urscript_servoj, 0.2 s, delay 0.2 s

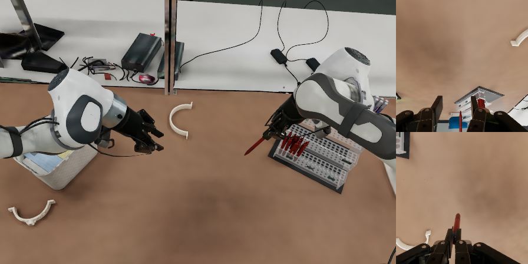R joints 0 -4 14 -119 23 118 112, 514 -309 332, -2 34 -94, -95 29 12, 8. L joints -9 16 -33 -111 -39 146 -101, 505 27 297, 4 -64 -76, 100 4 2, 44. Camera -10 -6 1097, 57 -9 -82, -3 -100 9
servoj([0.0044, -0.0630, 0.2392, -2.0768, 0.4085, 2.0574, 1.9596]) # right
rq_move(230) # right
servoj([-0.1622, 0.2726, -0.5702, -1.9445, -0.6856, 2.5476, -1.7546]) # left
rq_move(127) # left

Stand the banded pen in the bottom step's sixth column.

servoj([-0.0301, -0.0367, 0.2208, -1.9961, 0.1891, 1.9864, 2.1347]) # right
rq_move(254) # right
servoj([-0.1429, 0.2173, -0.5770, -1.9788, -0.7117, 2.4980, -1.7476]) # left
